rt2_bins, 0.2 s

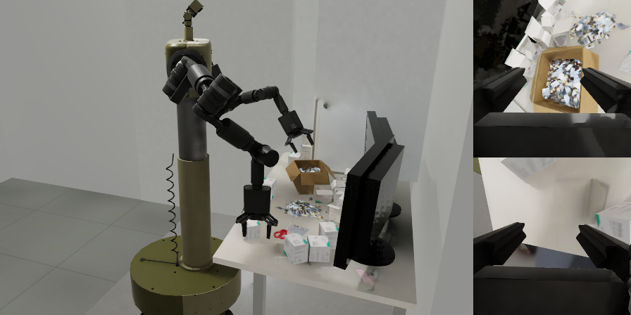R 319 -573 72, 0 0 -100, 98 -21 0, 76. L 613 30 207, 41 -50 -76, -90 -13 -41, 78. Base. Camera 184 -1942 888, 4 94 -34, 100 -4 0

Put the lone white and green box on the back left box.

0 117 173 128 128 129 153 0 128 128 128 128 128 128 0 128 128 128
